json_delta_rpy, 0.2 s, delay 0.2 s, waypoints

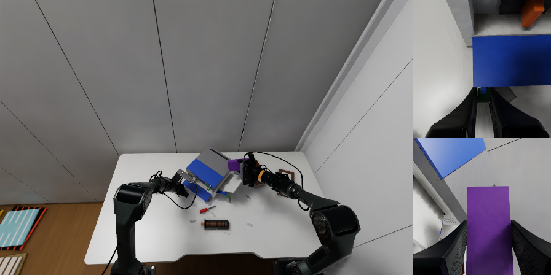R 428 -134 203, 68 55 -48, 53 7 84, 50. L 411 163 23, 39 -32 -86, -63 -77 0, 13. Camera -84 59 985, 67 -3 -74, -3 -100 2

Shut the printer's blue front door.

{"right": {"position": {"x": 0.4, "y": 0.5, "z": -0.1}, "rotation": {"roll": 0.3, "pitch": -0.2, "yaw": 0.5}, "grip": 0.40}, "left": {"position": {"x": -0.1, "y": -0.6, "z": 37.6}, "rotation": {"roll": -0.4, "pitch": 0.3, "yaw": -0.7}, "grip": 0.00}}
